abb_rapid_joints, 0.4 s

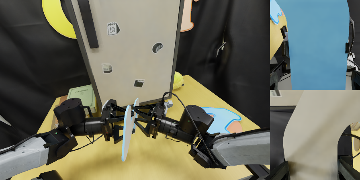R joints 51 86 30 62 -21 93, 218 52 237, 31 95 11, 2 11 -99, 58. L joints -27 50 20 25 51 -83, 183 69 233, 21 -98 -5, -5 -6 100, 89. Camera -81 0 550, 82 14 -56, 12 -99 -7
T_ROB_R: MoveAbsJ [50.6,85.6,30.4,61.9,-21.3,93.1], vmax, fine, tool0;
T_ROB_R: g_MoveTo 58.4;
T_ROB_L: MoveAbsJ [-27.3,50.1,20.2,25.4,50.5,-83.3], vmax, fine, tool0;
T_ROB_L: g_MoveTo 89.0;

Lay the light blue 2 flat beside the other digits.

T_ROB_R: g_MoveTo 17.9;
T_ROB_L: MoveAbsJ [-27.4,50.1,20.2,25.5,50.4,-83.5], vmax, fine, tool0;
T_ROB_L: g_MoveTo 84.4;
